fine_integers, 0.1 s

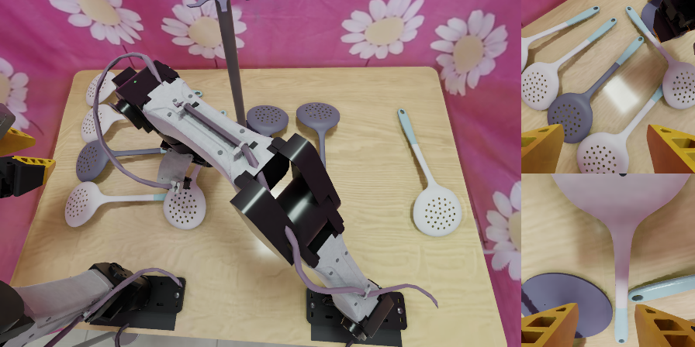R 292 117 81, 7 -4 -100, 26 96 -2, 41. L 223 349 224, 52 -40 -75, -61 -79 0, 60. Camera 64 -47 614, 34 5 -94, 6 -100 -3
29221,11662,8125,4046,30353,-495,4054,22259,34871,22445,25964,-8802,9823,6020

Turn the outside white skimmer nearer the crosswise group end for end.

30357,12266,7224,3693,30433,-339,4172,22275,34855,22459,25965,-8801,9820,6009
